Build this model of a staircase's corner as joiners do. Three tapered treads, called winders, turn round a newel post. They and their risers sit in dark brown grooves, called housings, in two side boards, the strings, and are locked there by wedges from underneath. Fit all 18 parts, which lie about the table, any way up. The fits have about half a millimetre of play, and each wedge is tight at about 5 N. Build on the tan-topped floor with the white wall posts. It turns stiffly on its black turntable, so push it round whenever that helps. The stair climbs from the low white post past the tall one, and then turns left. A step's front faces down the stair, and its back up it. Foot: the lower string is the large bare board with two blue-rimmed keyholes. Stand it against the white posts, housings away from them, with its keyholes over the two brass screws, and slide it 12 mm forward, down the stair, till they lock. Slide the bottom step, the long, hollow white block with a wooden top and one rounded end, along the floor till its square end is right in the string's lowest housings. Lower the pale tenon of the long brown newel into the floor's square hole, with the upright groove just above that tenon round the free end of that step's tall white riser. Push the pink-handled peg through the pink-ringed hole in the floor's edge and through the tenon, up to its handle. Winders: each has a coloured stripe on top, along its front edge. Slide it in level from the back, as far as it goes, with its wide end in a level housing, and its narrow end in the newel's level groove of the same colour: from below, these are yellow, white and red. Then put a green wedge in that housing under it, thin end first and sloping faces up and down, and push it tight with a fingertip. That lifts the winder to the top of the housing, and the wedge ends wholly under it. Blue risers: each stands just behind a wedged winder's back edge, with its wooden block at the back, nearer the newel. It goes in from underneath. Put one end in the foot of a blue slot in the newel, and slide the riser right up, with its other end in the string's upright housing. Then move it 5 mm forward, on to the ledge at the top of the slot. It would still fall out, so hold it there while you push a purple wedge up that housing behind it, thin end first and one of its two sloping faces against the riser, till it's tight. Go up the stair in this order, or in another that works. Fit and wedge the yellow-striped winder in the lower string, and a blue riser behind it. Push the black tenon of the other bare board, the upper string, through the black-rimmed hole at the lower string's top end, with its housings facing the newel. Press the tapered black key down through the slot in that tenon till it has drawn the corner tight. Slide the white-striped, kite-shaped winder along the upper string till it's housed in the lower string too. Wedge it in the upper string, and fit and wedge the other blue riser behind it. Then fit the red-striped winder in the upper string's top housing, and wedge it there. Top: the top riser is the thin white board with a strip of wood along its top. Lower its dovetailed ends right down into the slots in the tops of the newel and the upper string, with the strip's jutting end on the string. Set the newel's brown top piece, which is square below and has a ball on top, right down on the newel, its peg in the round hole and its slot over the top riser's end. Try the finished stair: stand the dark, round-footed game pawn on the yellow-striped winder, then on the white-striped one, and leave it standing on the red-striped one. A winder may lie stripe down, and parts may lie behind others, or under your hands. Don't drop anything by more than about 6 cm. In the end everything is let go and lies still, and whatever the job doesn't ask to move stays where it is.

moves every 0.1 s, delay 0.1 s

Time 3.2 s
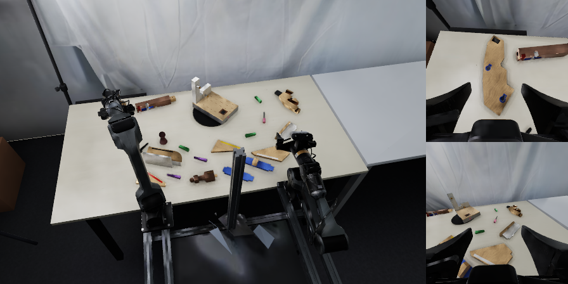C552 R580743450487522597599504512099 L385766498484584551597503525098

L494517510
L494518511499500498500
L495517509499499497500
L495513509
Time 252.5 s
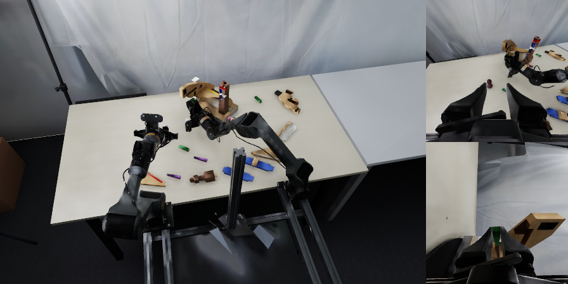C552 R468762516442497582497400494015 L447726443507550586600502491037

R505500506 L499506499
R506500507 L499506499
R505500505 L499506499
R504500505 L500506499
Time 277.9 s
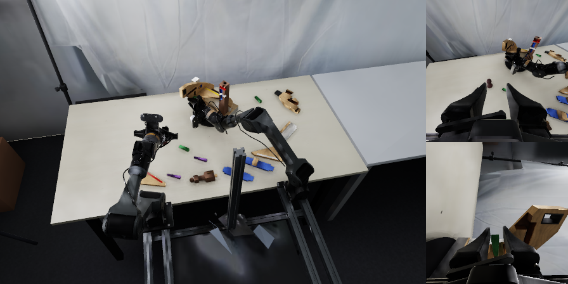C552 R469761520428497570496400492025 L447726443507550586600501491037

R497501494 L500505499
R499502496 L499505499
R501502498 L500505499
R501501498 L500505499
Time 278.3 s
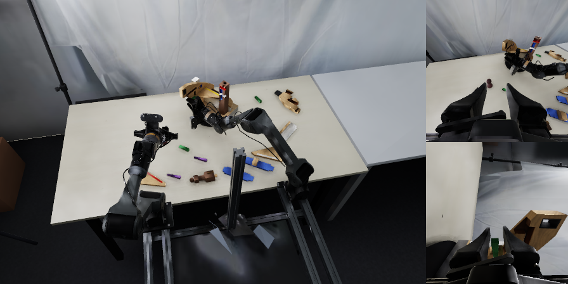C552 R468761519428497570496400492025 L447726443507550586600501491037

R501502498 L499505499
R501502498 L500505499
R501501498 L499505499
R501502498 L499505499
R501502498 L499505499
R501501498 L500505499
R501502498 L500505499
R501501498 L500505499
R501501498 L499505499
R501501498 L499505499
R501501498 L499505499
R501501498 L500505499
L500505499
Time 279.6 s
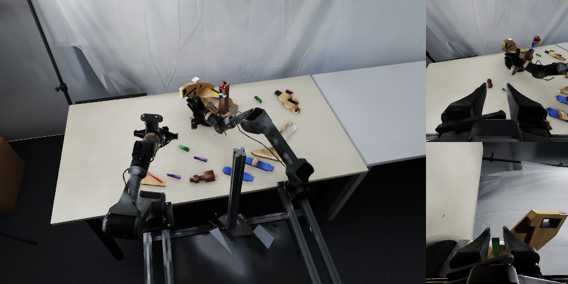C552 R469762519429498570496400492025 L447726443507550586600502491037

L500505499
L500505499
L499505499
L499505499
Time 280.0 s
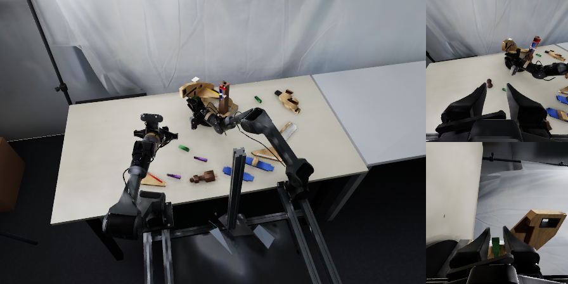C552 R469761519429498570496400493025 L447726443507550586600502491037

L500505499
L500505499
L499505499
L500505499
R500500501498504504475 L499505499
R499500501497508508475 L499505499
R499500502495512512490 L499505499
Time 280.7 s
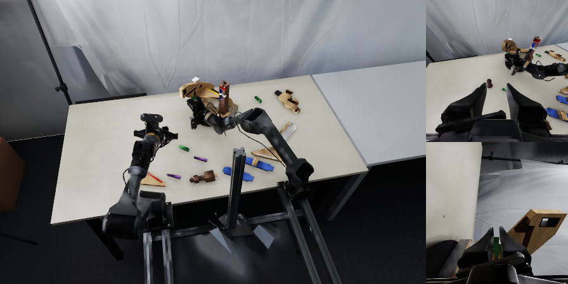C552 R469761519432497573499400494000 L447726443507550586600502491037

R500502503494515514500 L500505499
R501503504494517515500 L500505499
R502504505493518516500 L500505499
R502504505493518516500 L499505499
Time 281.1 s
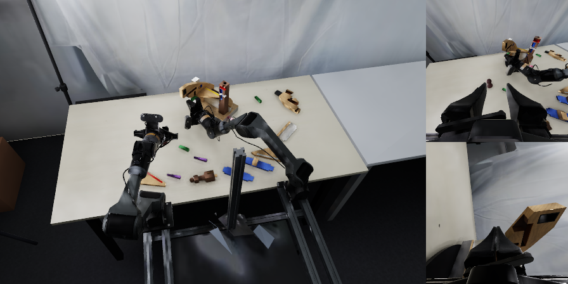C552 R468761519447491584515401499000 L447726443507550586600502491037

R502504505493517516500 L499505499
R503504505494517516500 L499505499
R503504504494517516500 L500505499
R502505504493518516500 L500505499
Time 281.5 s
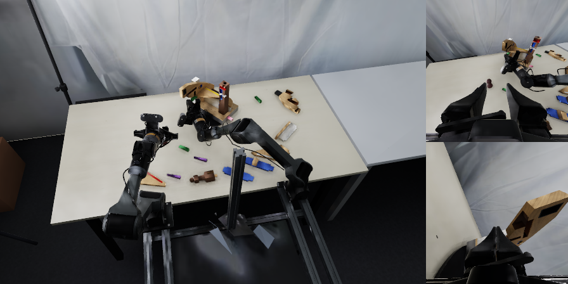C552 R469761520467489594533406501000 L447726443507550586600502491037

R502505503493518516500 L500505499
R502505502493515514500 L499505499
R502506502494513512500 L499505499
R502506502496508507500 L499505499
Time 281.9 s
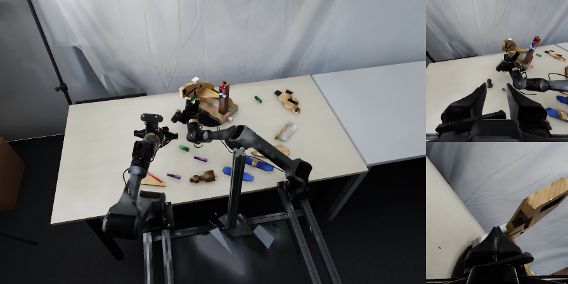C552 R469761521486492599550413500000 L447726443507550586600502491037

R501505502498504502500 L500505499
R501505501 L500505499
R500503501 L500505499
R499503501 L499505499
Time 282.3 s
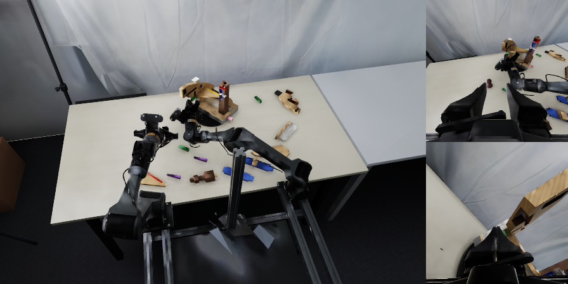C552 R469762521490494599552414499000 L447726443507550586600502491037

R499503501 L499505499
R499503501 L499505499
R499503501 L500505499
R499503501 L500505499
R499503501 L500505499
R499502501 L499505499
R499501501 L499505499
L499505499
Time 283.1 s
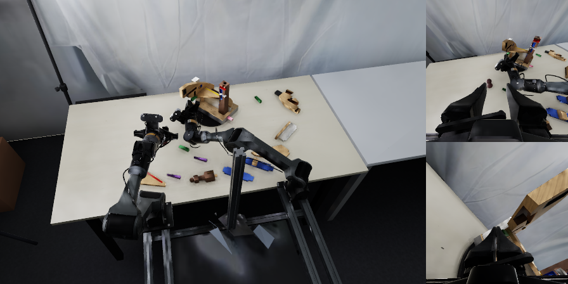C552 R469763521491494599551414500000 L447726443507550586600502491037

L500505499
L500505499
L500505499
L499505499
L499505499
L499505499
L500505499
L500505499
L500505499
L499505499
L499505499
L500505499
R501500502 L500505499
R504500504 L499504499
R507500507500501500500 L500505499
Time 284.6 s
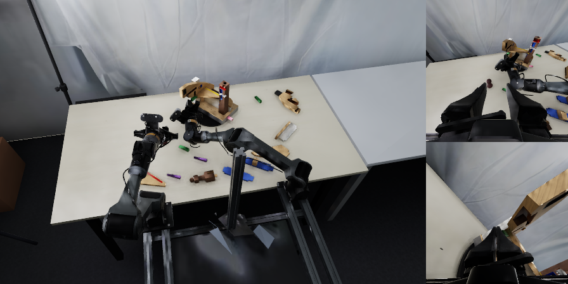C552 R470762521490493599551414499000 L447726443507550586600502491037

R508500508 L500505499
R509500508 L499505499
R509500507499501501500 L500505499
R510499508 L500505499
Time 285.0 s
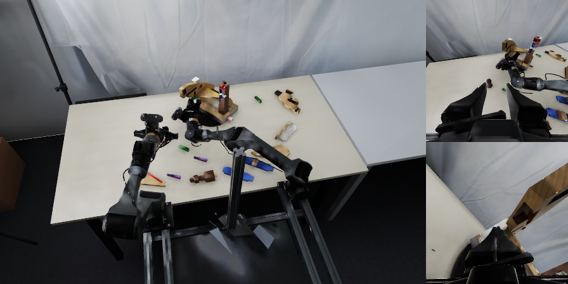C552 R472763524491493599550414499000 L447726443507550586600501491037

R510497509 L499504499
R510496510 L499504499
R510496510 L499505499
R510496509500501502500 L500504499
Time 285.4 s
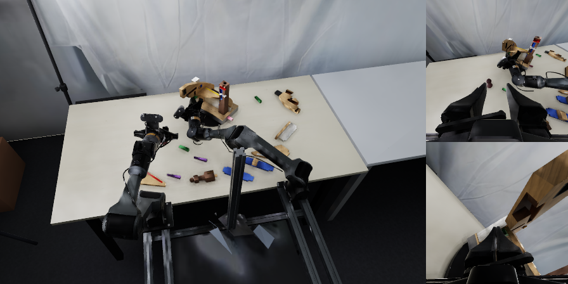C552 R474763527492494599550414499000 L447726443507551586600502491037

R511496509 L500504499
R513496509500503502500 L500504499
R516496511500504502500 L499504499
R520496513500505502500 L499504499
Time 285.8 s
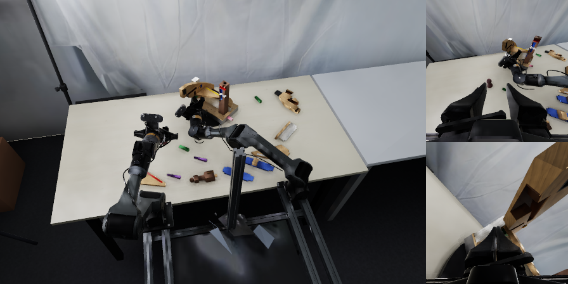C552 R475763528491494599551414499000 L447726443507551586600502491037

R524496515500507502500 L499504499
R525496516500507502500 L500504499
R527496517500507502500 L500504499
R526496516500507502500 L500504499
R525496516500507502500 L500504499
R518496511500505502500 L499504499
R511496507500503502500 L500504499
R501496499500501501500 L500504499
R494496493500500501500 L499504499
R493496492 L500504499
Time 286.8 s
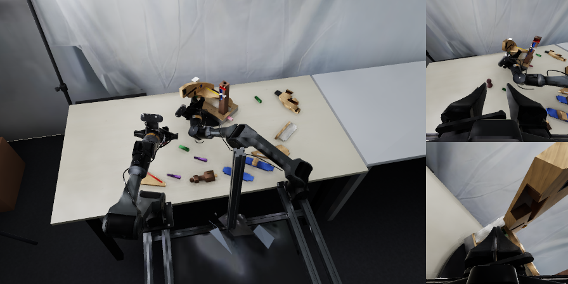C552 R475763528491494599551414499000 L447726443507551586600501491037

R489497487500499501525 L499504499
R487499483500500501525 L499504499
R488500483499500501516 L499504499
R491500485 L500504499
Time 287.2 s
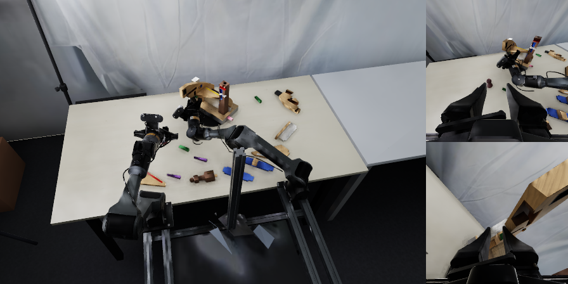C552 R471762524489494599550414500025 L447726443507551586600502491037

R496499490 L500504499
R498499492 L500504499
R498500492 L499504499
R497500491 L499504499
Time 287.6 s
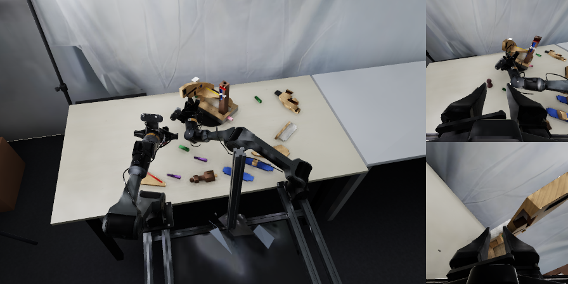C552 R469762522489494599551414500025 L447726443507551586600502491037

R496500490 L499504499
R496501490 L500504499
R497501492 L500504499
R499501495 L500504499
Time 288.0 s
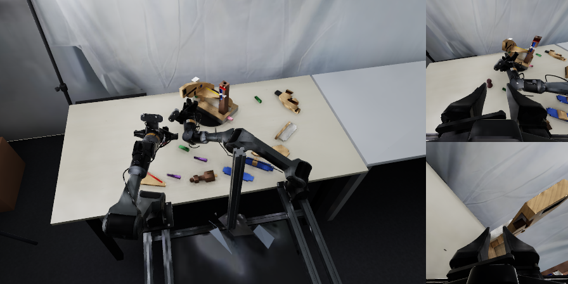C552 R467761519489494599551414500025 L447726443507551586600502491037

R501501497 L499504499
R502501497 L499504499
R502501497 L499504499
R502501498 L500504499
R502501497 L500504499
R502501497 L500504499
R502501498 L500504499
R502501497 L499504499
R502501497 L499504499
R502501498 L500504499
R502501498 L500504499
R502501497 L499504499
R502501497 L500504499
R502501497 L499504499
R502501497 L499504499
R502501498 L500504499
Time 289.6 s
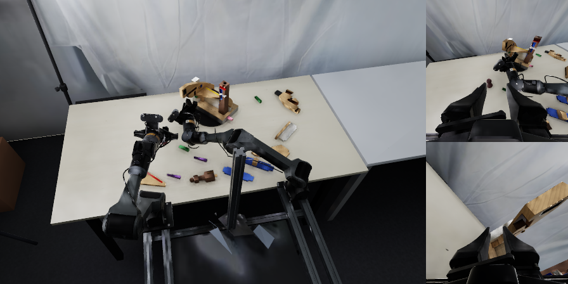C552 R467761519489493599551414500025 L447726443507551586600502491037

R501501498 L500504499
L499504499
L500504499
L499504499
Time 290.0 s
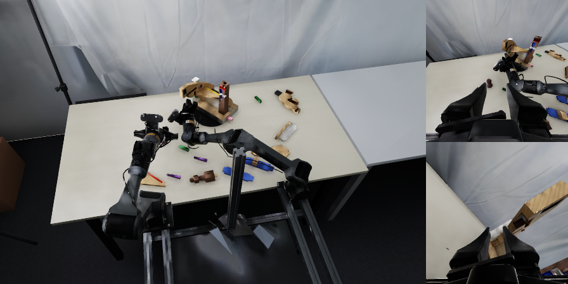C552 R467762519490494599551414500025 L447726443507551586600502491037

L499504499
L499504499
L500504499
L500504499
L500504499
R500500500500500500476 L499504499
R500500500500500500476 L499504499
R500500500500500500490 L499504499
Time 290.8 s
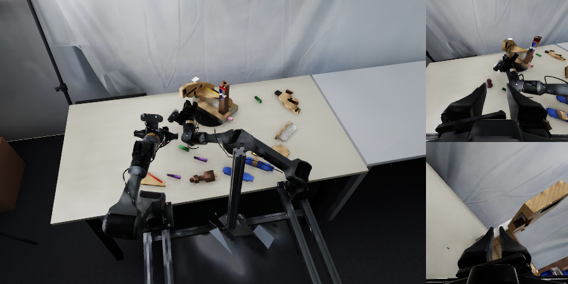C552 R467762518490494599551414500000 L447726443507551586600502491037

L500504499
L500504499
L500504499
L499504499
L499504499
L499504499
L500504499
L500504499
L500504499
L499504499
L499504499
L500504499
L500504499
L499504499
L500504499
L500504499
L499504499
L500504499
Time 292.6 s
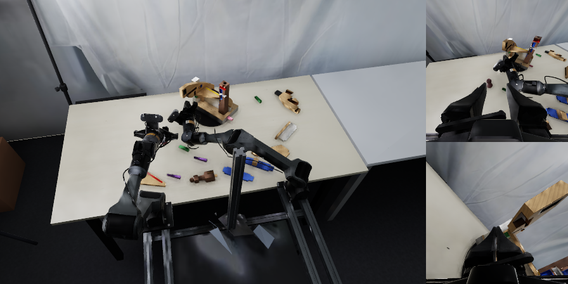C552 R467762518490494599551414500000 L447726443507551586600501491037

L500504499
L499504499
L500504499
L500504499
L499504499
L499504499
L500504499
L500504499
L499504499
L499504499
R502500502 L499504499
R504500505 L500504499
R506501507 L500504499
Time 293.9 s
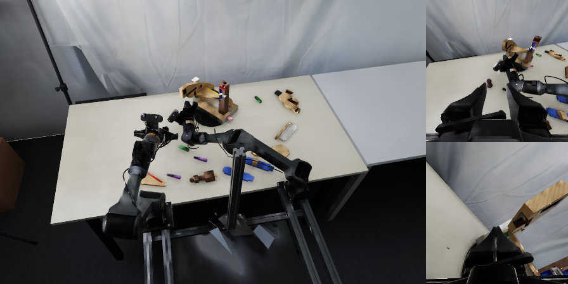C552 R467762518490494599551414500000 L447726443507551586600502491037

R507501509 L499504499
R508499510 L500504499
R507498509 L499504499
R506497509 L499504499
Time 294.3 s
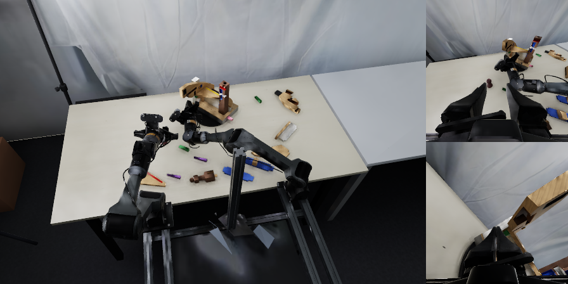C552 R470763521492494600551414499000 L447726443507551586600502491037

R504496508 L500504499
R503496508 L500504499
R504496508 L499504499
R504496509 L499504499
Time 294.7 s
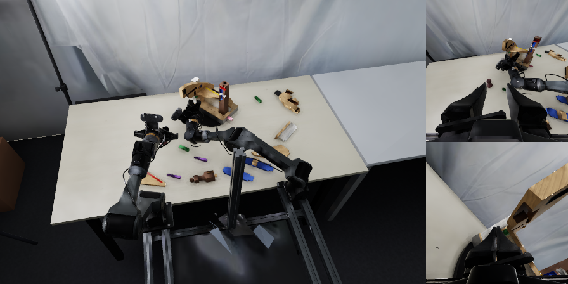C552 R472763523492494599551414499000 L447726443507551586600501491037

R505496509 L499504499
R504496508 L500504499
R504497508 L500504499
R504497508 L500504499
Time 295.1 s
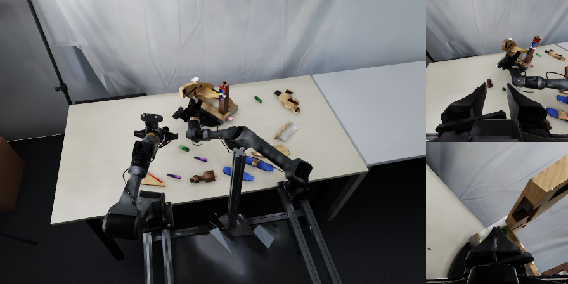C552 R473763525492494600551414499000 L447726443507551586600502491037

R505496508501499501500 L499504499
R505496508 L499504499
R505496507 L500504499
R506497507500500500500 L500504499
